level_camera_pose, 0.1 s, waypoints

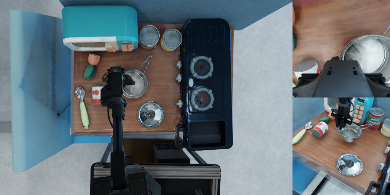R -45 687 24, 0 100 -3, 100 -1 -10, 8. Camera 743, 6 100 -4, 100 -6 0
R489672256500600497600499490008

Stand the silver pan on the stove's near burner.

R488665257499600500599501489000
